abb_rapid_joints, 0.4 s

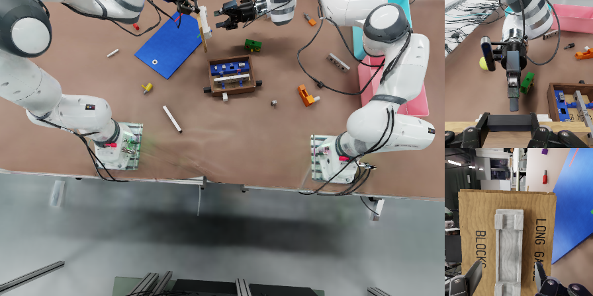R joints -8 73 59 -83 44 137 -33, 540 78 176, -26 96 -10, 3 -9 -100, 65. L joints 3 2 -29 -128 -72 145 105, 521 159 272, 19 -74 -64, -97 -25 0, 51. Camera -246 9 1035, 22 1 -98, 6 -100 0
T_ROB_R: MoveAbsJ [-7.9,72.5,59.2,-83.5,43.8,136.9,-33.3], vmax, fine, tool0;
T_ROB_R: g_MoveTo 64.9;
T_ROB_L: MoveAbsJ [2.6,2.3,-29.2,-128.1,-72.0,144.7,104.9], vmax, fine, tool0;
T_ROB_L: g_MoveTo 50.5;

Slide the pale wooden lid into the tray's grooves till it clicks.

T_ROB_R: MoveAbsJ [-8.5,72.9,59.6,-83.8,43.6,136.9,-33.6], vmax, fine, tool0;
T_ROB_R: g_MoveTo 64.2;
T_ROB_L: MoveAbsJ [2.6,2.2,-29.4,-128.4,-71.9,144.9,104.8], vmax, fine, tool0;
T_ROB_L: g_MoveTo 10.9;
